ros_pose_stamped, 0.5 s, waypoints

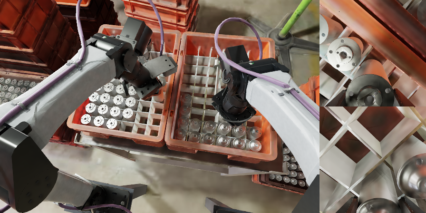R 301 -129 86, 1 -1 -100, -71 -70 0, 34. L 344 98 127, 15 -27 -95, -77 -64 6, 33. Camera 94 -15 666, 33 15 -93, 17 -98 -10
right_pose: {position: {x: 0.3014, y: -0.1295, z: 0.0865}, orientation: {x: 0.922, y: -0.386, z: 0.008, w: 0.004}}
right_gripper: {position: 0.0338}
left_pose: {position: {x: 0.3438, y: 0.0983, z: 0.1267}, orientation: {x: 0.896, y: -0.415, z: 0.129, w: 0.092}}
left_gripper: {position: 0.0334}

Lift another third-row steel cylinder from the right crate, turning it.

right_pose: {position: {x: 0.3028, y: -0.1264, z: 0.0927}, orientation: {x: 0.923, y: -0.384, z: 0.010, w: -0.014}}
right_gripper: {position: 0.0178}
left_pose: {position: {x: 0.3427, y: 0.0981, z: 0.1210}, orientation: {x: 0.898, y: -0.412, z: 0.126, w: 0.094}}
left_gripper: {position: 0.0178}
